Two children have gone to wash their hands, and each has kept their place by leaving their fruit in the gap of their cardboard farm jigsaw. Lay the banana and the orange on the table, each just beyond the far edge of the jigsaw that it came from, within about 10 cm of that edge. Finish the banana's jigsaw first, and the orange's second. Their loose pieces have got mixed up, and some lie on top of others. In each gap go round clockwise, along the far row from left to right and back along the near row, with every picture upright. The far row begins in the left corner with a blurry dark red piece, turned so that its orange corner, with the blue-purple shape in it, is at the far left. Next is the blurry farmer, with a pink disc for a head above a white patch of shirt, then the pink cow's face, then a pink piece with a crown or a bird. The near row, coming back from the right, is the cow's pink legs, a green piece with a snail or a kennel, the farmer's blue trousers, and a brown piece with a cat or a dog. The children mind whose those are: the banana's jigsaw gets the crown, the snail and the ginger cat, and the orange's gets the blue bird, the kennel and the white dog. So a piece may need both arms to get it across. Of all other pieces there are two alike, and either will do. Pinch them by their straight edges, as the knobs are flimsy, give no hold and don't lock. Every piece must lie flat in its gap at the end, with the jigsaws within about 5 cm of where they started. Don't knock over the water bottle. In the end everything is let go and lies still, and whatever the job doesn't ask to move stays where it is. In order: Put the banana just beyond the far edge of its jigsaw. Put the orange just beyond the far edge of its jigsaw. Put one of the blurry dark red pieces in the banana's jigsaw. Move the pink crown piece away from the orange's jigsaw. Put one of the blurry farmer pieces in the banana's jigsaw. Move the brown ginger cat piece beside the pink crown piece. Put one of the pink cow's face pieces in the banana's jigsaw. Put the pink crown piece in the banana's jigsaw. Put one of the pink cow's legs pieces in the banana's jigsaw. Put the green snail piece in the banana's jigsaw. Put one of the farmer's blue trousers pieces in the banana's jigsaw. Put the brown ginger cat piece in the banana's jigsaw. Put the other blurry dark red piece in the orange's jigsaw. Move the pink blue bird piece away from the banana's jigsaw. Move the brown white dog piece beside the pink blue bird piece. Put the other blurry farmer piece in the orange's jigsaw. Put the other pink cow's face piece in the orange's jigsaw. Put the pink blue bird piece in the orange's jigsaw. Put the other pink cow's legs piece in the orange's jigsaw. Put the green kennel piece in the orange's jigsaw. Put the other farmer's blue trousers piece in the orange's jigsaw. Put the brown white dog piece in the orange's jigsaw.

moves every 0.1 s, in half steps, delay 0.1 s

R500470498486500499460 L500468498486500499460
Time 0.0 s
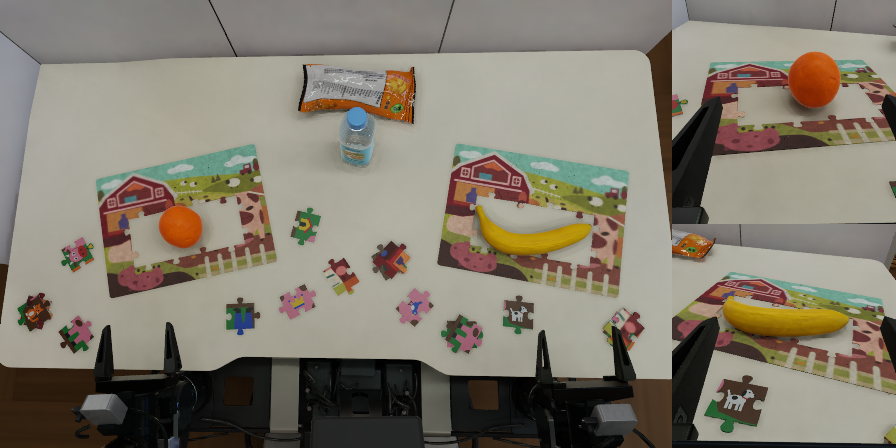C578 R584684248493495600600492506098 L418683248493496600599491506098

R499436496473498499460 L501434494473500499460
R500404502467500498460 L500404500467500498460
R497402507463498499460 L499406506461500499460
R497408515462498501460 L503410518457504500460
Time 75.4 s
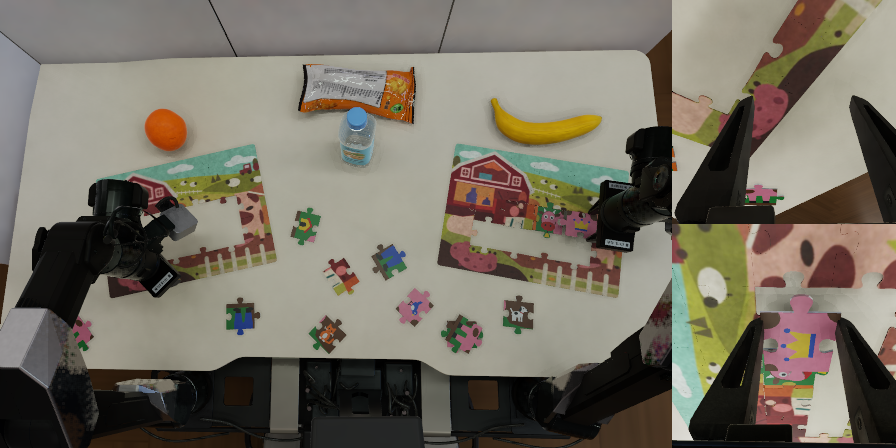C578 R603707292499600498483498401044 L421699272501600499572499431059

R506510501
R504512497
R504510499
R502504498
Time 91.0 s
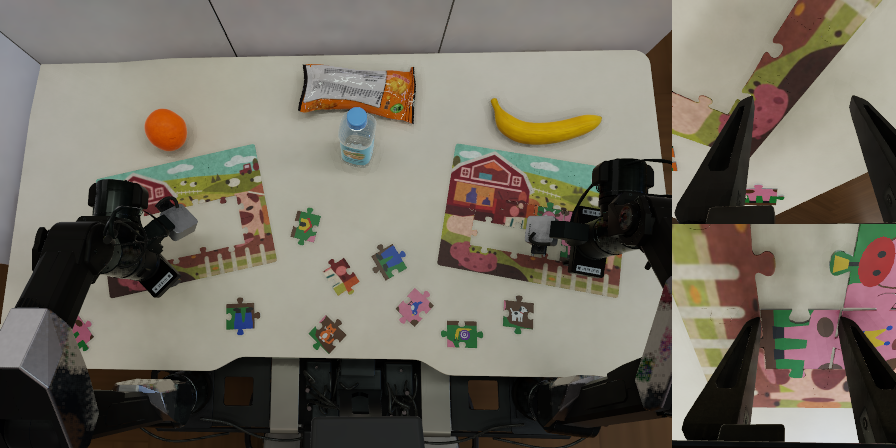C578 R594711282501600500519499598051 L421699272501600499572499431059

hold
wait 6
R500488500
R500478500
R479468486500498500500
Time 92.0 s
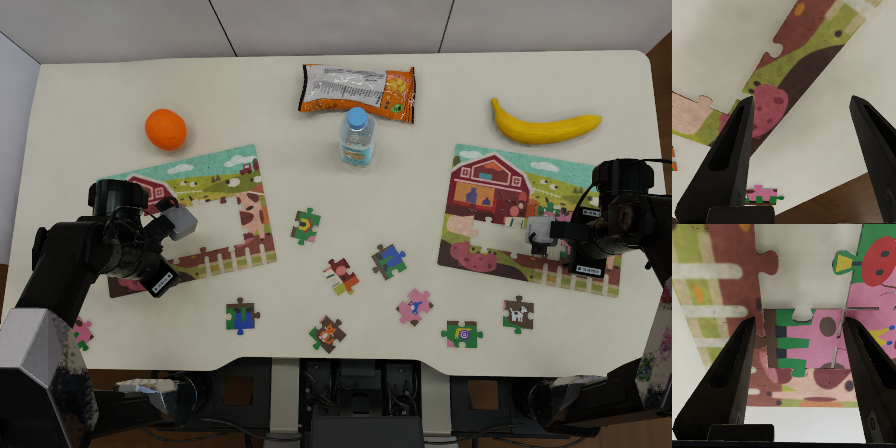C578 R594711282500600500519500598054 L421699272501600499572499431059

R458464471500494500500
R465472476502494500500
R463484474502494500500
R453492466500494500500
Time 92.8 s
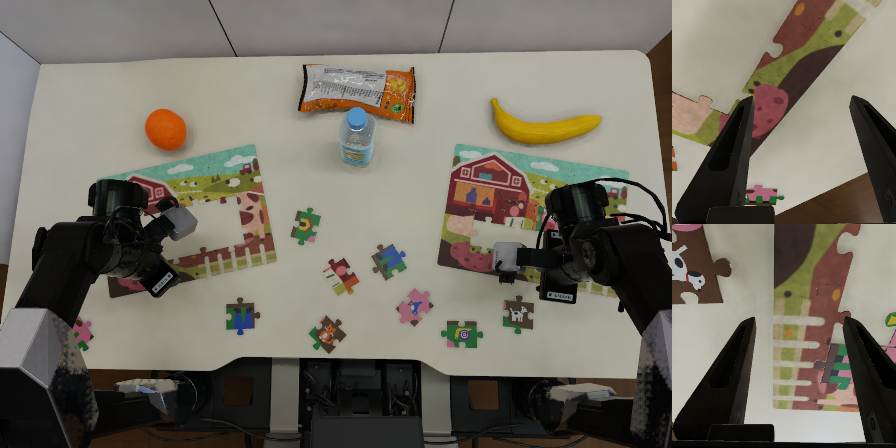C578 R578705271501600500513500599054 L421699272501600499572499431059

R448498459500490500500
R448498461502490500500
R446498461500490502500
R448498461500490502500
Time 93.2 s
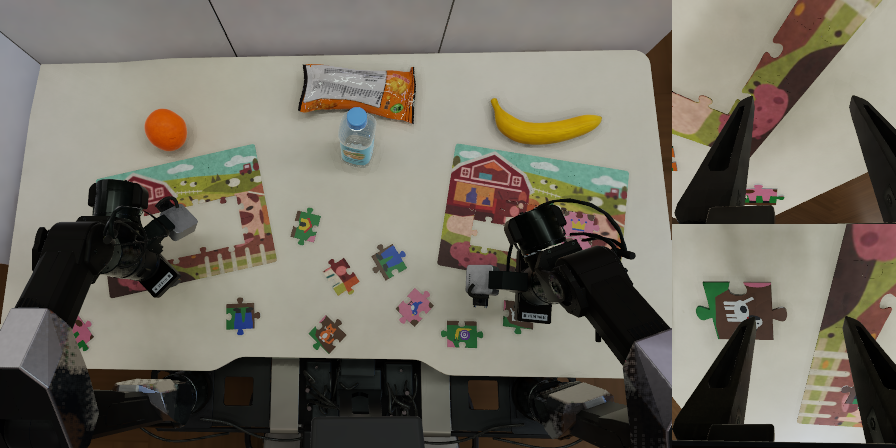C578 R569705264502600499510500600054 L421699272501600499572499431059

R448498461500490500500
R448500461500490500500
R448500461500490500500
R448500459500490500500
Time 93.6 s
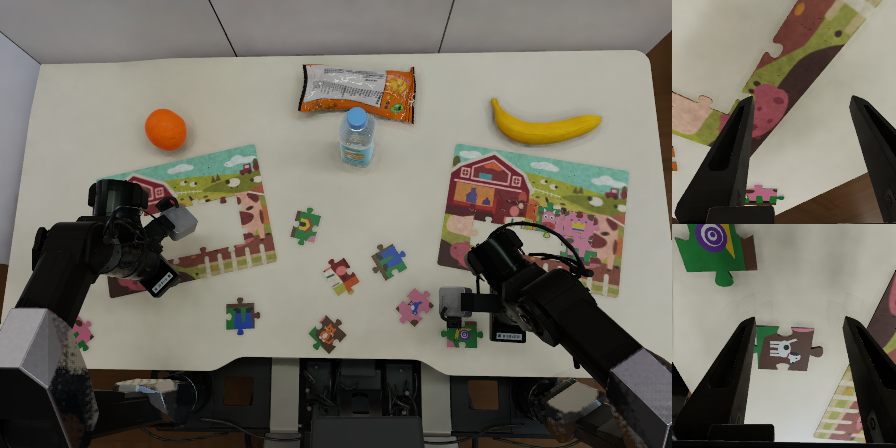C578 R558705256501600499505501600054 L421699272501600499572499431059

R450500462500492502500
R455502468500494502500
R467502478
R472504483
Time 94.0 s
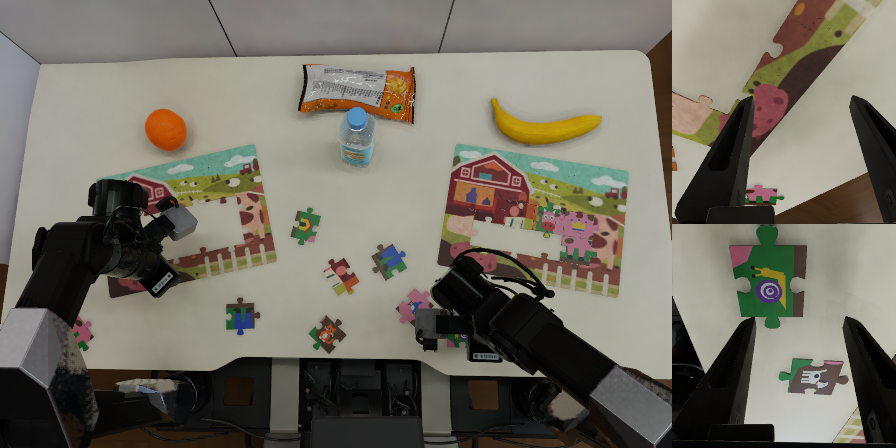C578 R550705249501600500502500600054 L421699272501600499572499431059

R477506486
R479506486
R486504490
R491506494
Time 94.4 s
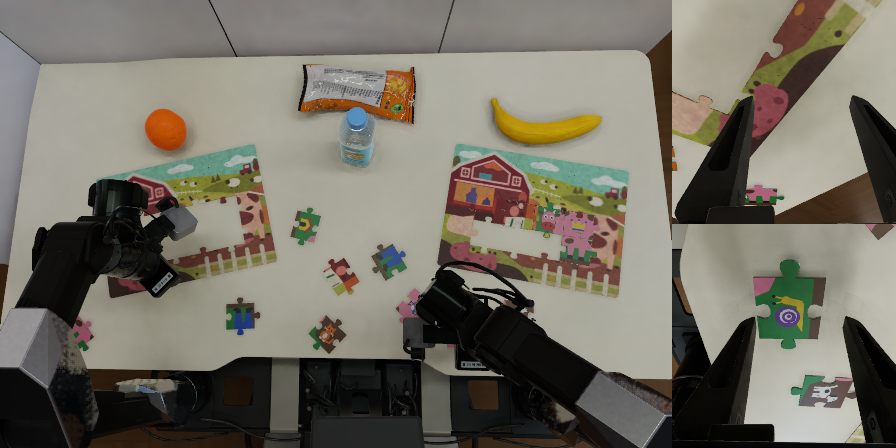C578 R545706247501600500501500600054 L421699272501600499572499431059

R493510495
R493512493
R495514495
R498514498
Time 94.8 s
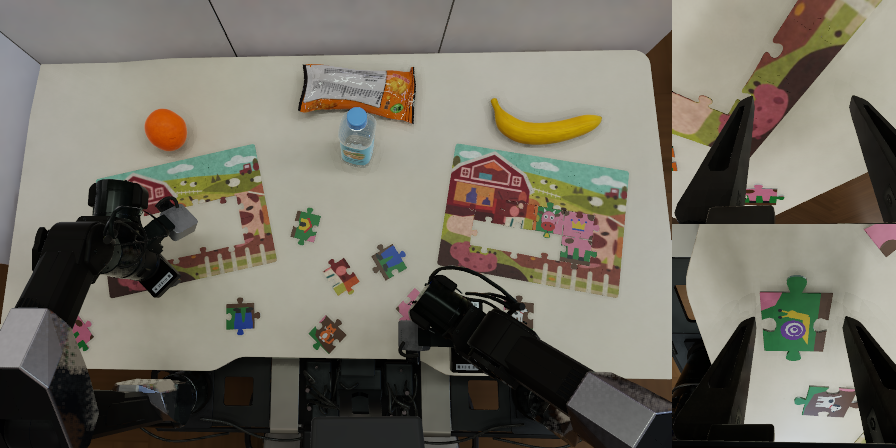C578 R544708246500600500501500600054 L421699272501600499572499431059

R500510500
hold
hold
hold
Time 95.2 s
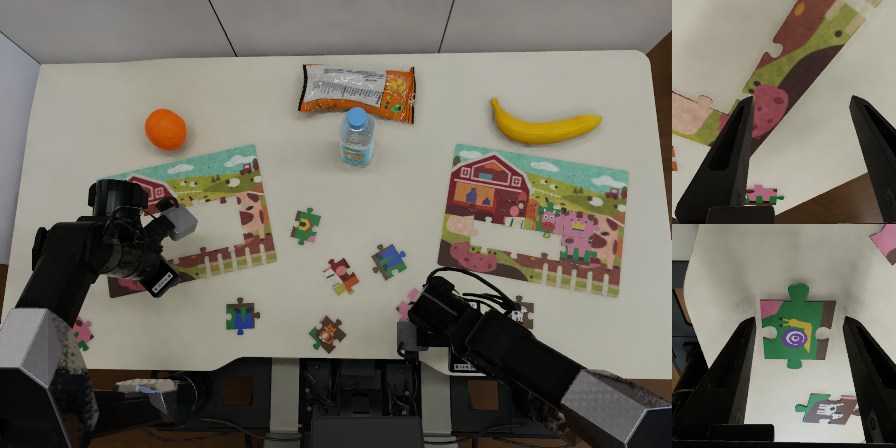C578 R544709246501600500501500600054 L421699272501600499572499431059

hold
R500506498
R500512498502504500500
R500510498
R500510498
R500512500
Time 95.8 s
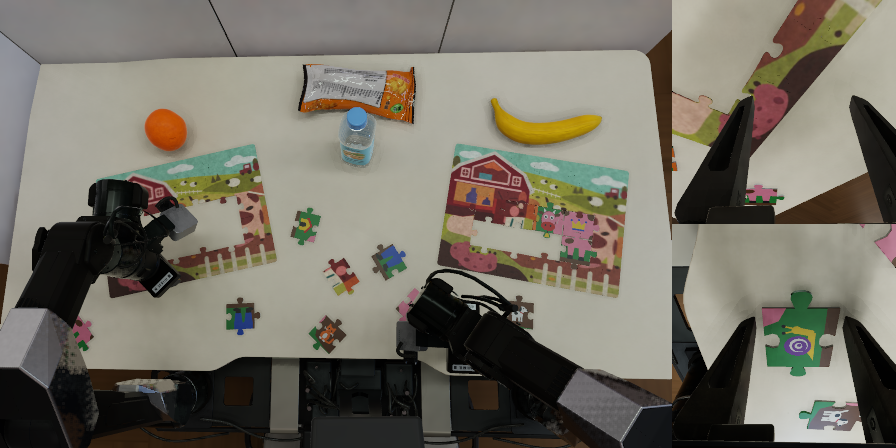C578 R544711245500600500503500600054 L421699272501600499572499431059

R502510500
R502506500500500498484
R502504500500500498485
R502504500500500498491
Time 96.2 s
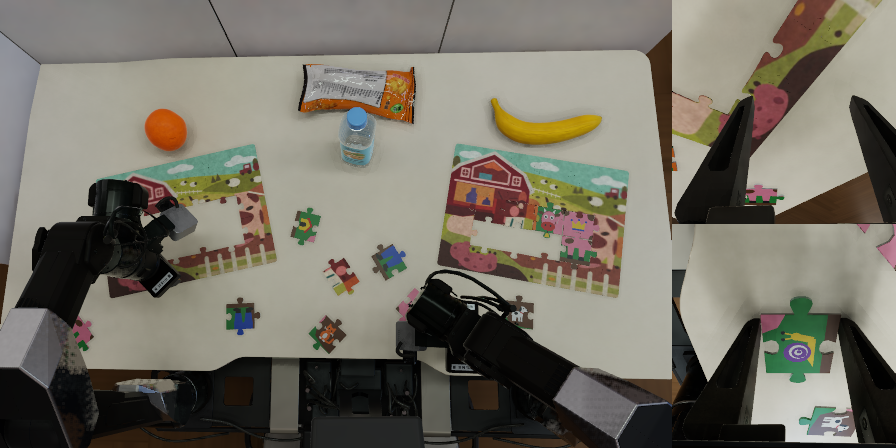C578 R543712245500600500503500600048 L421699272501600499572499431059

R502504500500500498495
R502504500500500498495
R502502500500500498495
R502502500500500498505
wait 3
R502490500
R502476500
R500478500500548500500
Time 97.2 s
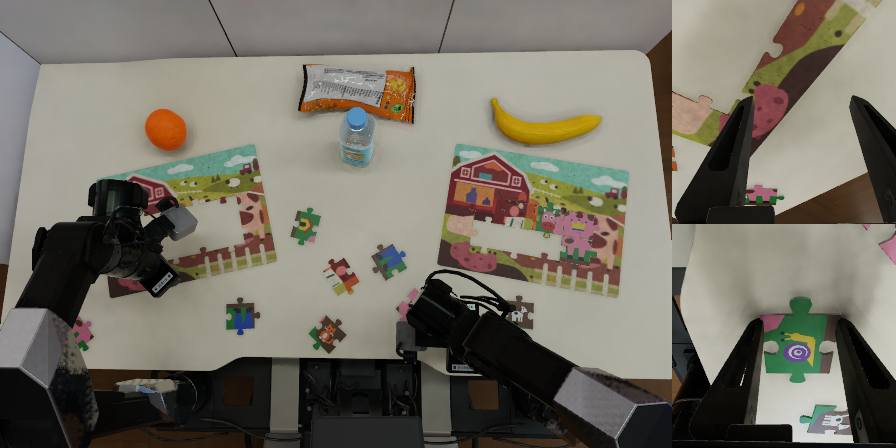C578 R544712245501600500503500600044 L421699272501600499572499431059

R494486503503594504500
R498494502502608502500
R498494502502610502500
R498494502502610502500
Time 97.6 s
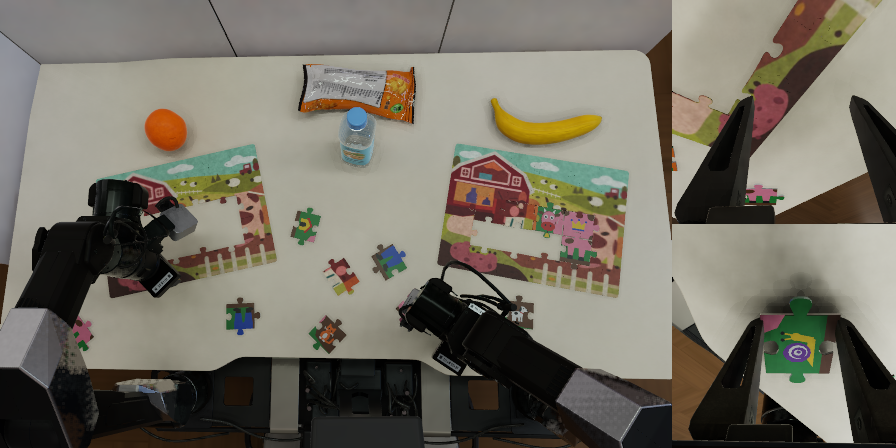C578 R544710245502600499563500577044 L421699272501600499572499431059

R498494502502610502500
R498494502502610502500
R498494502502610502500
R498494502502610502500
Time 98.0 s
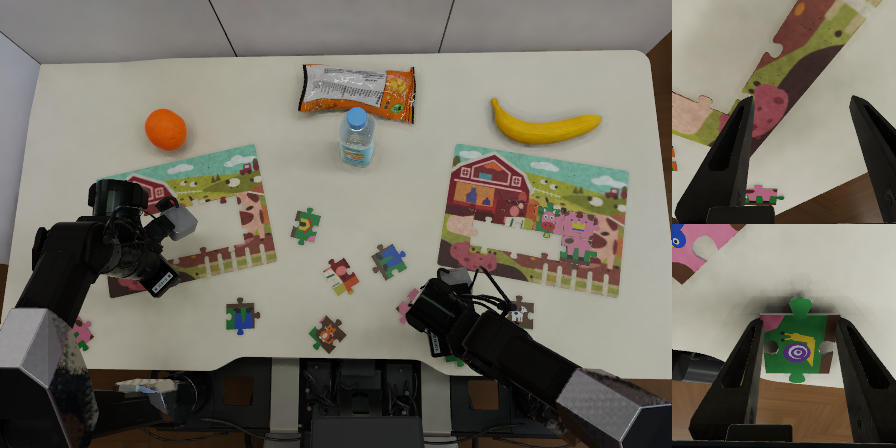C578 R544710245502600499600499505044 L421699272501600499572499431059

R498494502502608502500
R515492517502574502500
R534490532502542502500
R549490544502536502500
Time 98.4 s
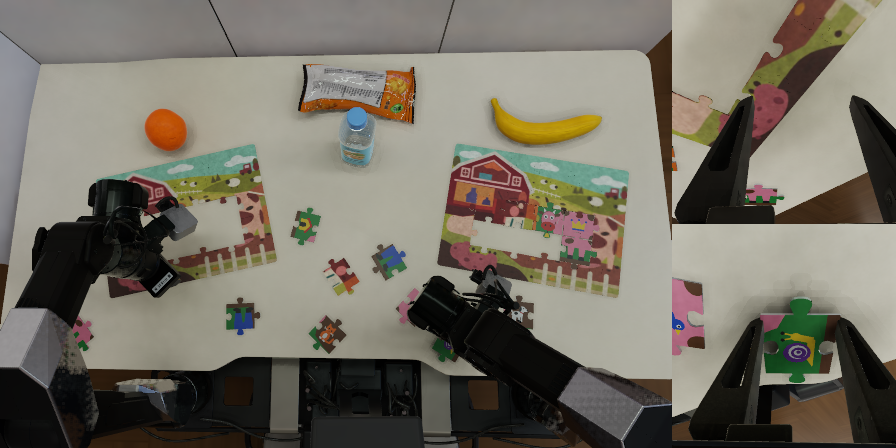C578 R545710247501600499584499446044 L421699272501600499572499431059

R553490543500536502500
R555490543500536502500
R555490543500536502500
R553490545502536500500
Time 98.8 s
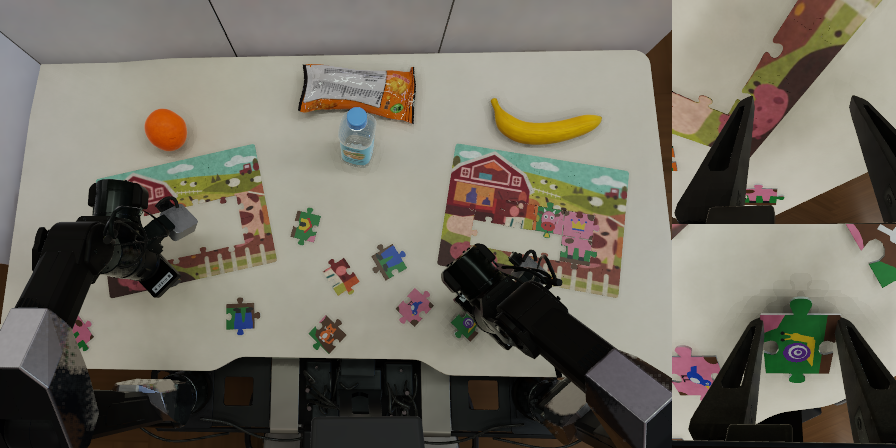C578 R555709255500600499569499428044 L421699272501600499572499431059

R553490545502536500500
R551488545502536502500
R553490545502536502500
R553490547502536502500
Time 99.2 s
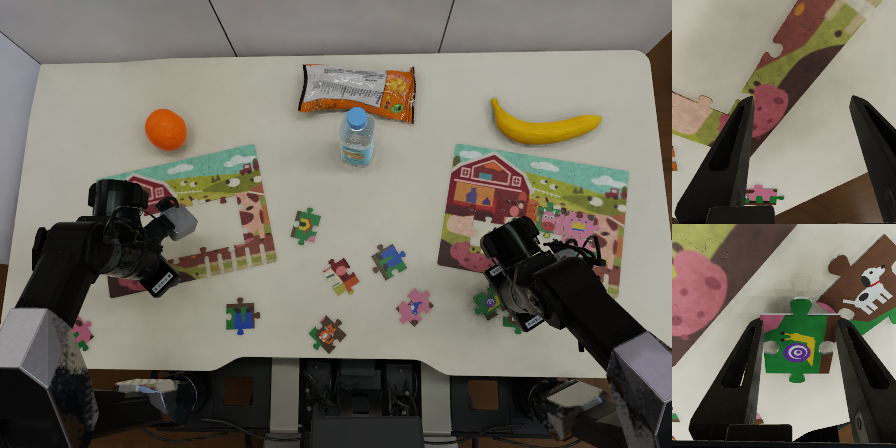C578 R564708263500600499550499414044 L421699272501600499572499431059

R553490547500536500500
R553490547500536500500
R553490547502536500500
R555492545502536500500
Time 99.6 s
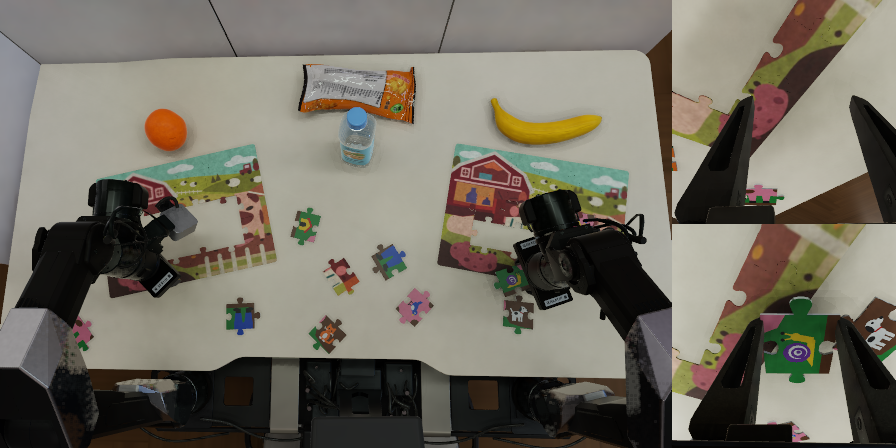C578 R574707271500600499529499404044 L421699272501600499572499431059

R553492543502536500500
R534494528502522500500
R531494525502520500500
R531496525502524500500
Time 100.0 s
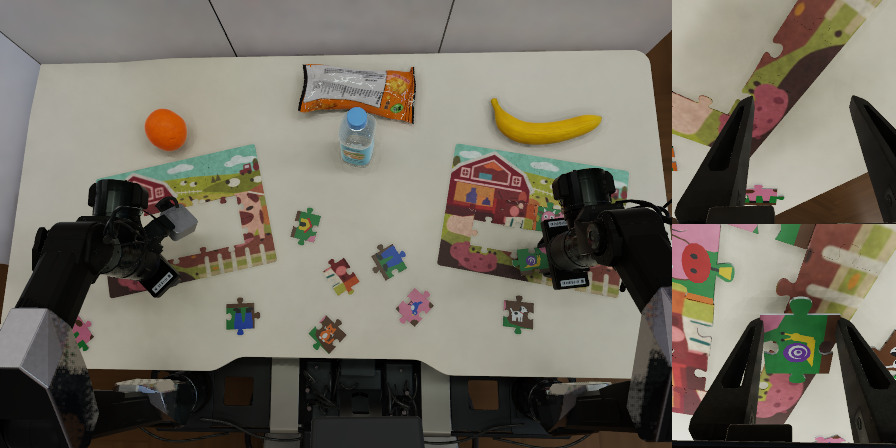C578 R582706277500600499511499401044 L421699272501600499572499431059

R531496525502522500500
R524500522500522500500
R522500518502524500500
R521500516502520500500
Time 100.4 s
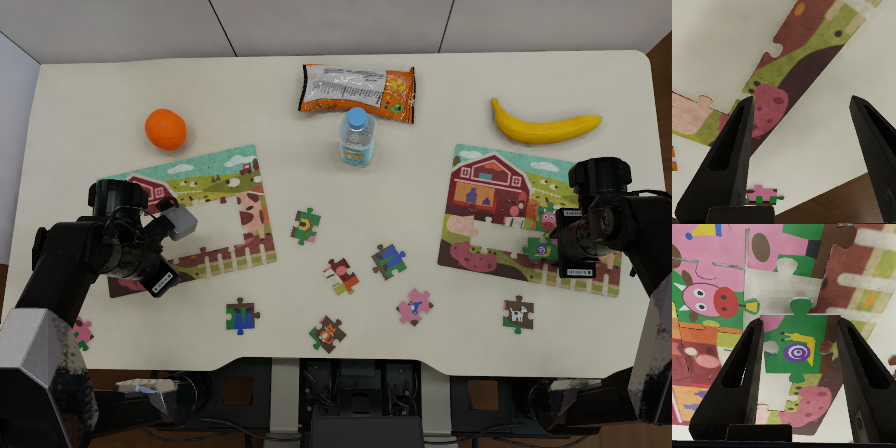C578 R587707281500600499495499400044 L421699272501600499572499431059

R514498512502512500500
R510502508502512500500
R507506505502516500500
R507508505502514500500
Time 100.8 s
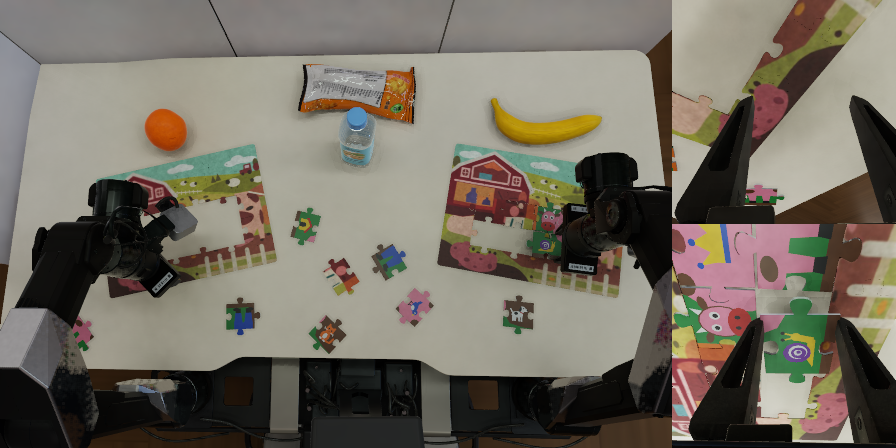C578 R588708283500600499485499401044 L421699272501600499572499431059

R504510501502508500500
R504512501
R504506499
hold
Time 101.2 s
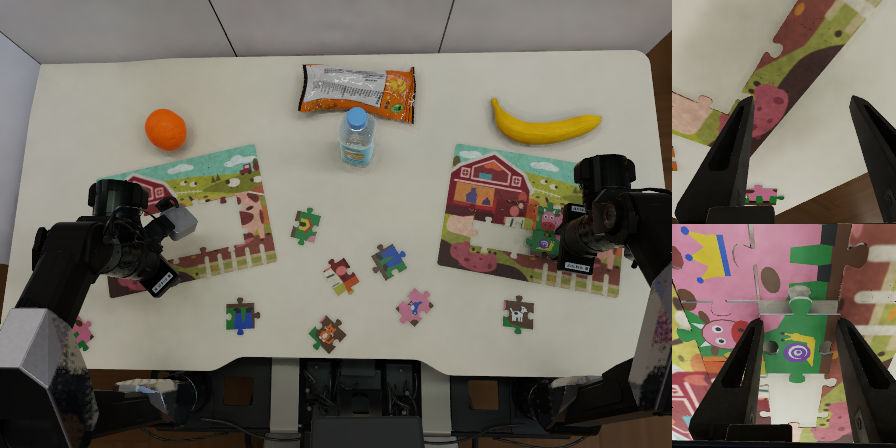C578 R589710283500600500481500402044 L421699272501600499572499431059

R504496501
R505496503
R502496502
hold
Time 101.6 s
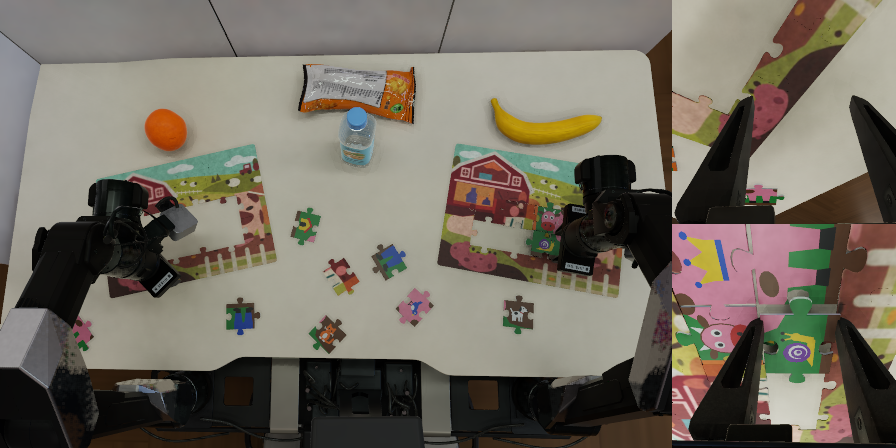C578 R589710283500600499481499402044 L421699272501600499572499431059

hold
R500502502500500500507
R502504502
R502506502
R500506502
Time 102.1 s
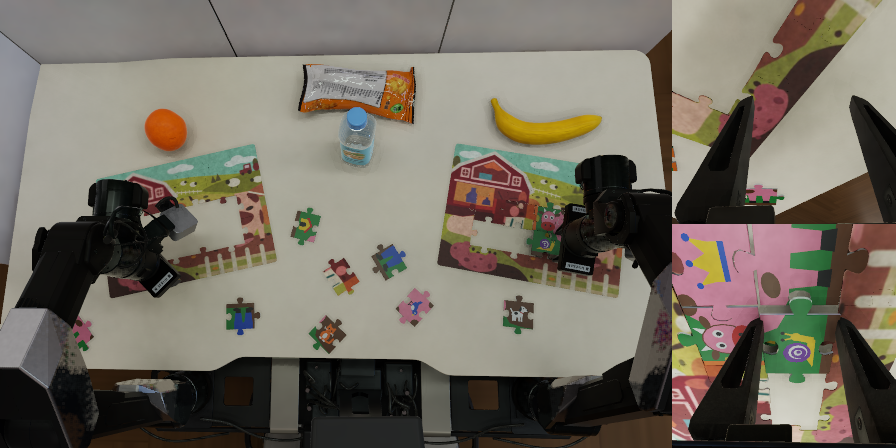C578 R589710283500600500480500402044 L421699272501600499572499431059

R500504500
hold
hold
hold
R500502498500498500514
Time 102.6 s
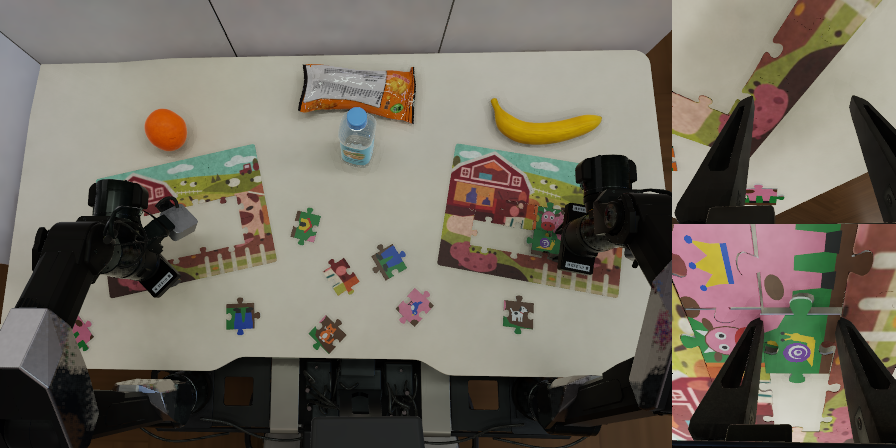C578 R589711284500600500480500402044 L421699272501600499572499431059

R500502500500498500510
R500500500500498500505
hold
hold
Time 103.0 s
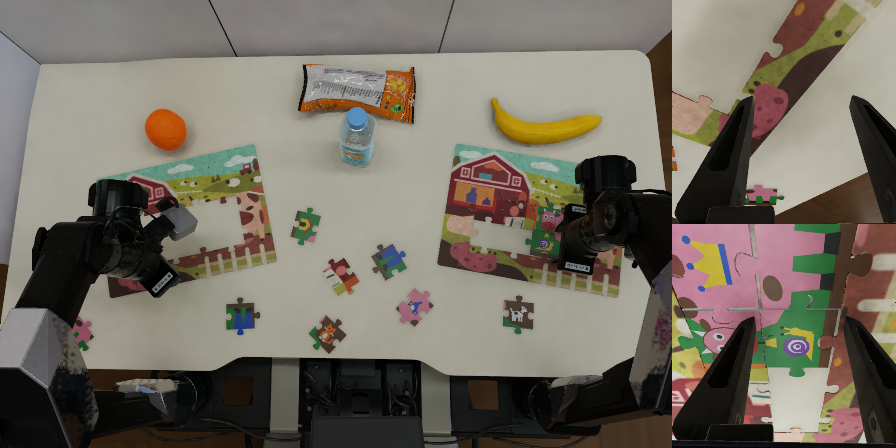C578 R589711283500600500481500402054 L421699272501600499572499431059

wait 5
R482478499500494500500
R463458497500486500500
R439460499502480500509
R426472497502478500509
R449488497500484500506
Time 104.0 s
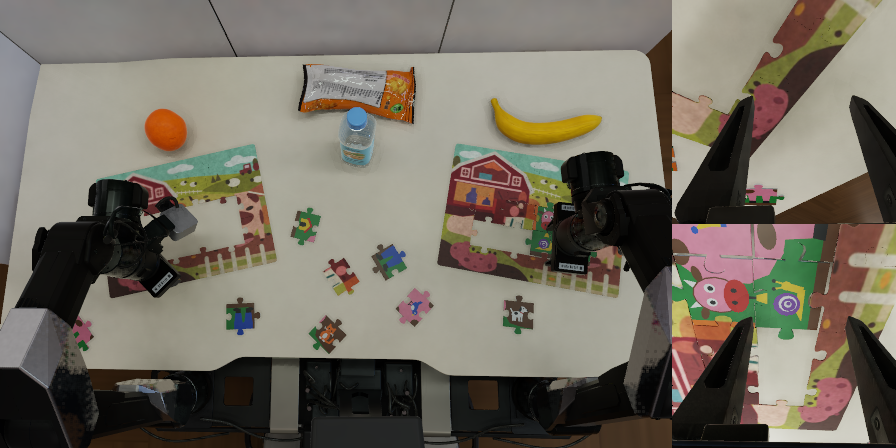C578 R582705283500600499489499401059 L421699272501600499572499431059

R451494497500484502500
R444496496500482502500
R432496494500476500500
R430498495500476500500
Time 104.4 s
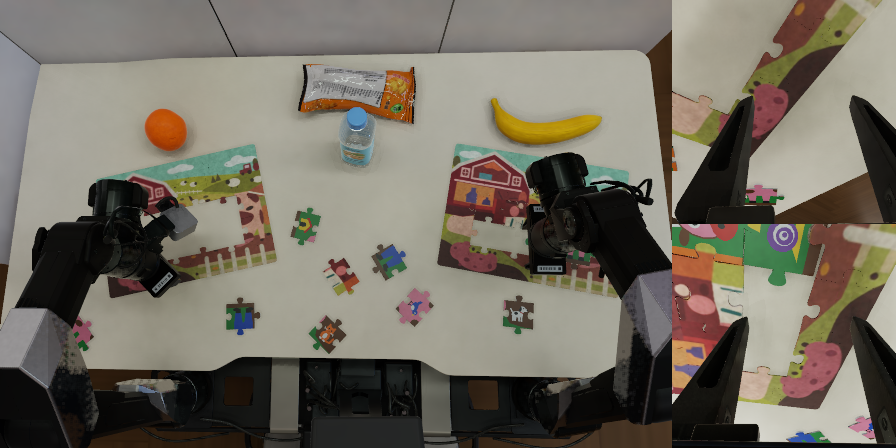C578 R573704282500600500501500400062 L421699272501600499572499431059

R432500494500478500500
R432500494500476500500
R432500494500476500500
R432500494500476502500
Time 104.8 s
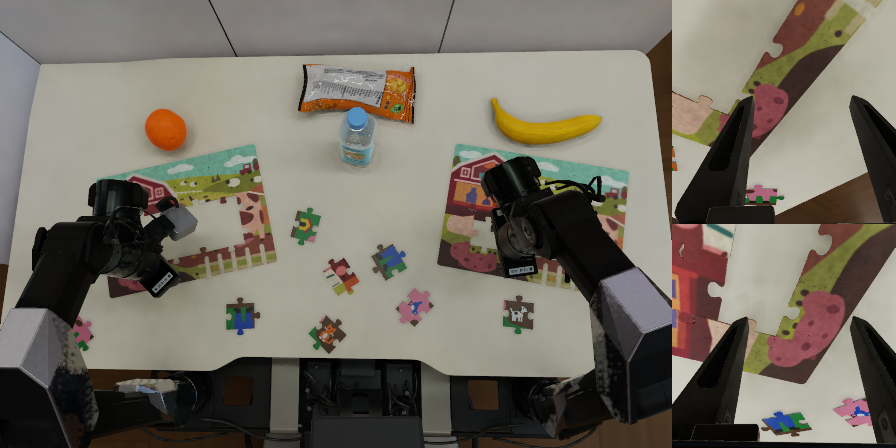C578 R562704281500600500514500401062 L421699272501600499572499431059

R431500492498478502500
R433500492498476500500
R431500492500476500500
R431500492500476500500
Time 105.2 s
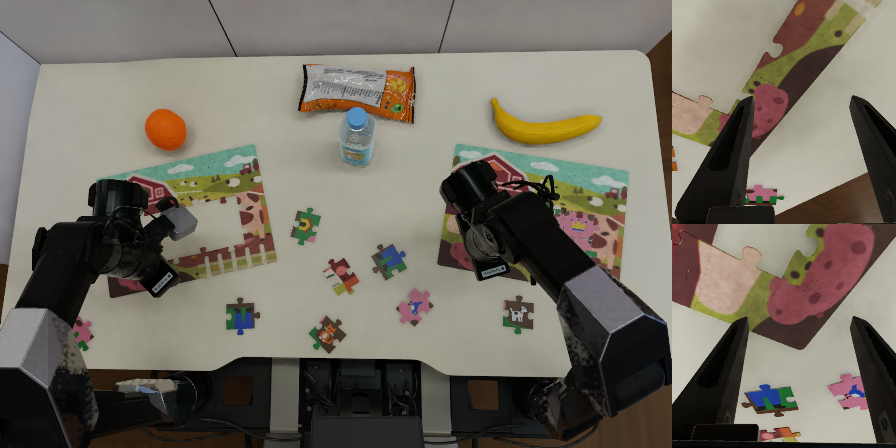C578 R550704281500600500529500404062 L421699272501600499572499431059

R431500492500476500500
R432500494500476500500
R431502492500480500500
R431502492500484502500
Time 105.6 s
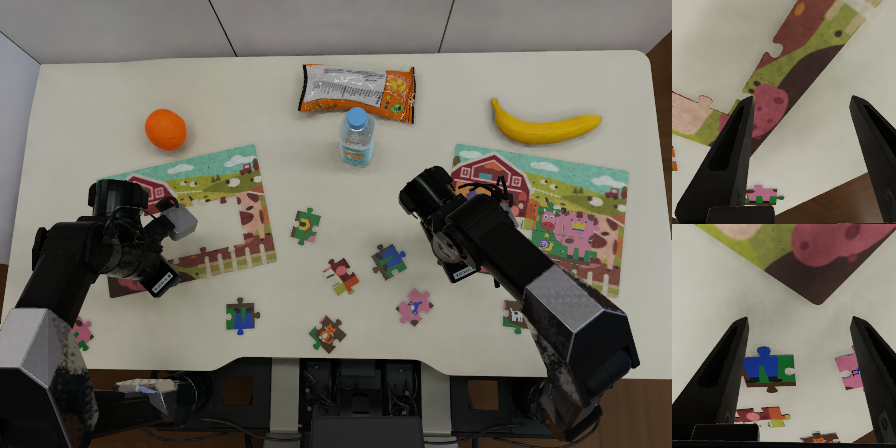C578 R538704280500600500543500410062 L421699272501600499572499431059

R435506492498490500500
R444506492
R458506495
R466506494
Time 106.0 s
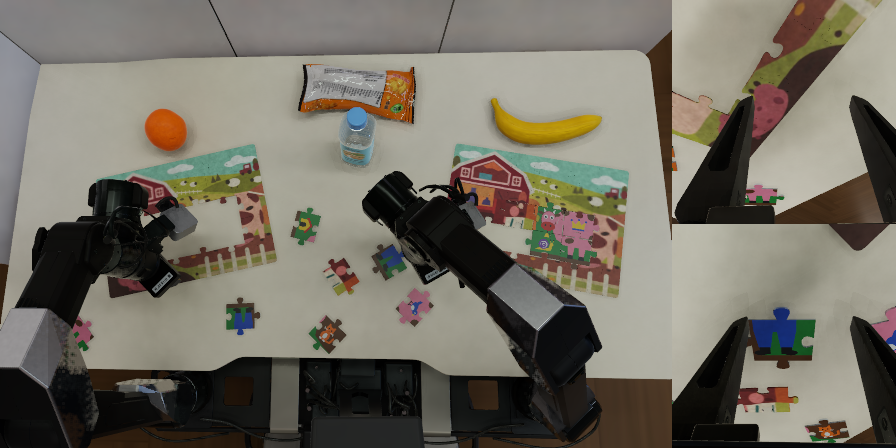C578 R526705279500600500549499413062 L421699272501600499572499431059

R471508495
R474508493
R482506493
R487508494
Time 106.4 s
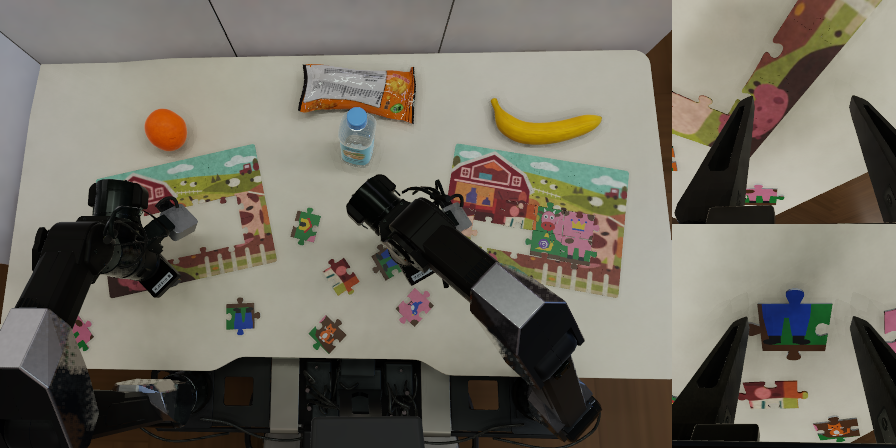C578 R522706279500600500550500413062 L421699272501600499572499431059

R489510496
R489514496
R491516496
R495516495
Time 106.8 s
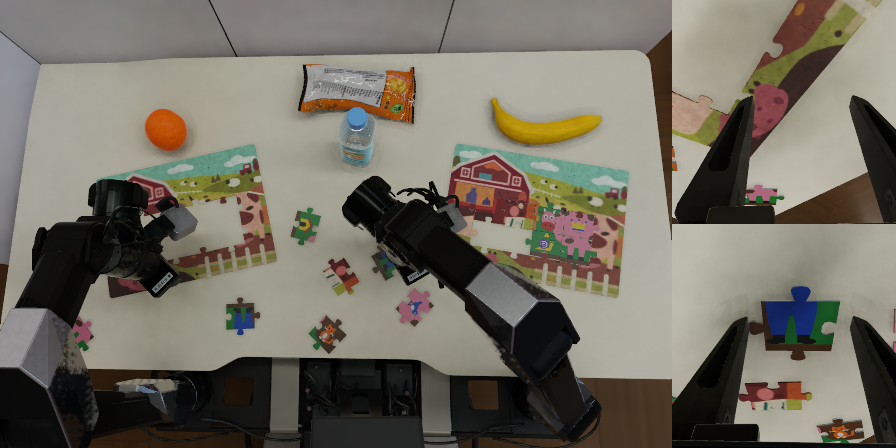C578 R520707279500600500550500413062 L421699272501600499572499431059

R497512494
R497506494
R497502494
R495500495
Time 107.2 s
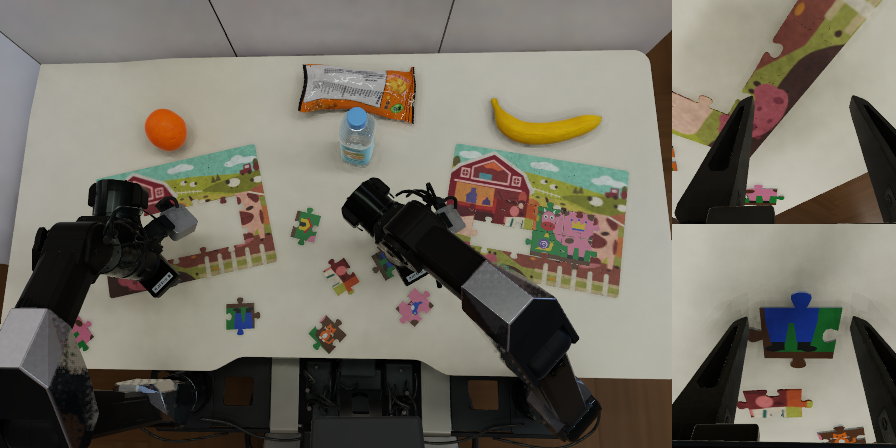C578 R520709279500600500550500413062 L421699272501600499572499431059

R495500495
R495500495
R497500496
hold
hold
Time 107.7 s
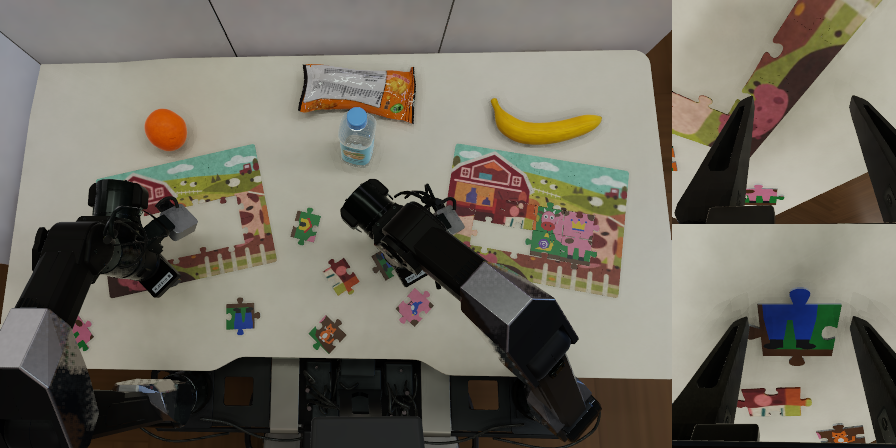C578 R520709278500600499550499413062 L421699272501600499572499431059

hold
R500506500
R500512500
R502512500
R502512500
R500514500
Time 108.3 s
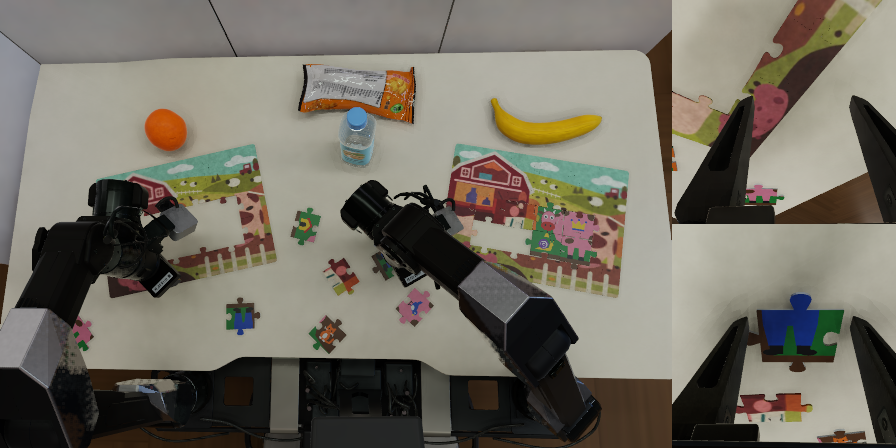C578 R520711278500600499550500413062 L421699272501600499572499431059

R500512500
R502506500500500500481
R502504500500500500481
R500504500502500500489
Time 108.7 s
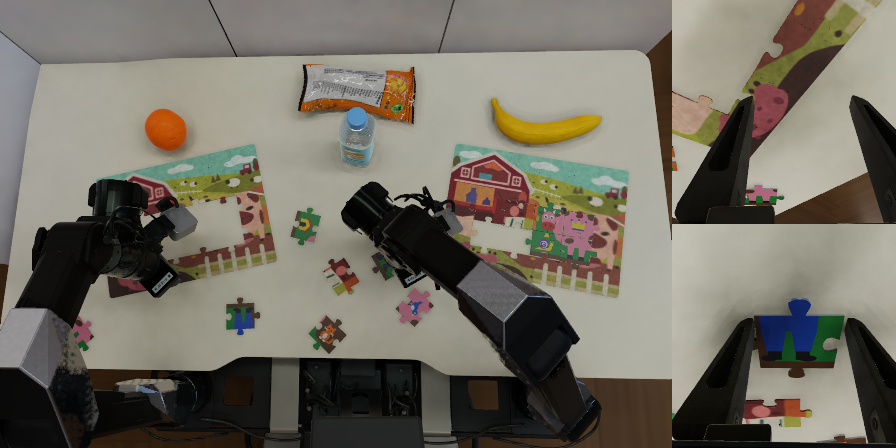C578 R520712278500600499550500413052 L421699272501600499572499431059

R500504502502500500495
R498504500500498500495
R498504500500498500495
R500504502500500500505
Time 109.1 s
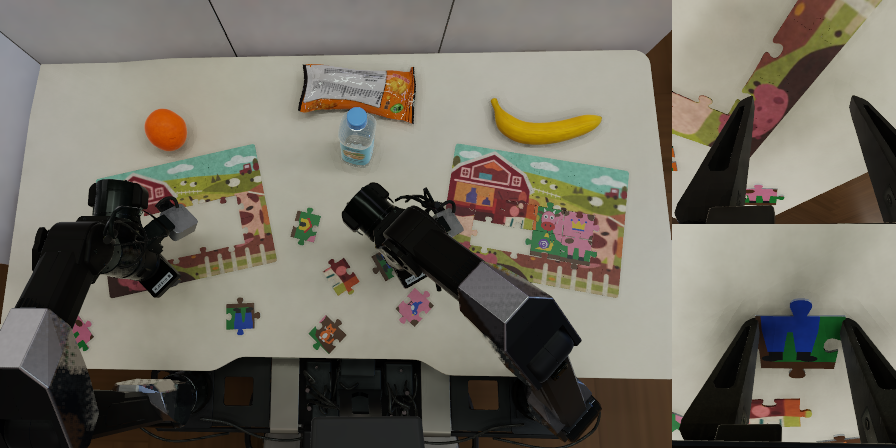C578 R520712278499600500550500413049 L421699272501600499572499431059

R500504502
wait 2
R500488502
R498472502
R526462507500486500500
R552458515502472500500
R547468514502484500500
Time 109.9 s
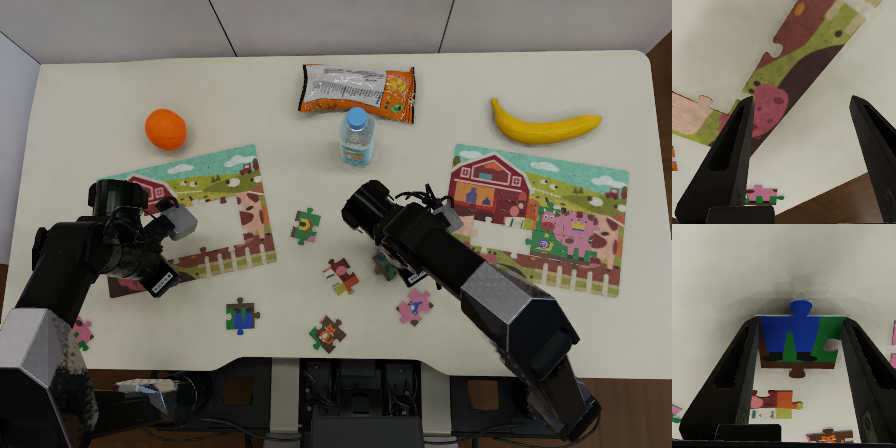C578 R520710278500600499555499416050 L421699272501600499572499431059

R553480513500486502500
R563488511500474500500
R574490517500472500500
R572488517500472500500
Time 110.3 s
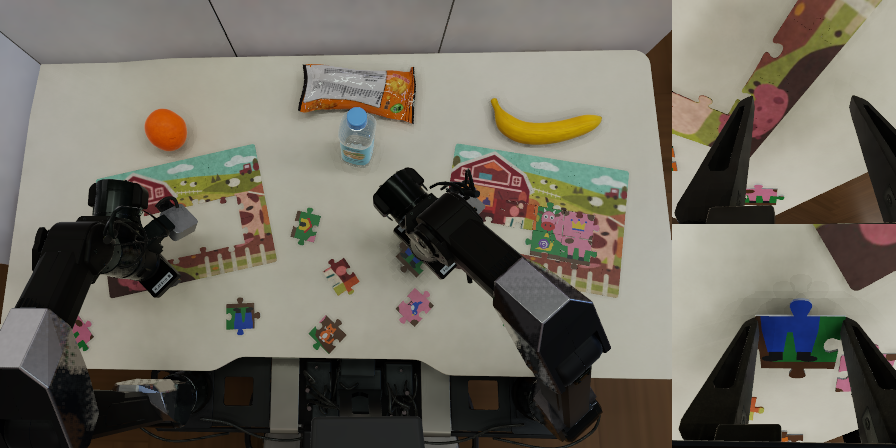C578 R532706281500600499571499430050 L421699272501600499572499431059

R570492516500472500500
R570496516500472500500
R570494516502472502500
R568494516502472502500
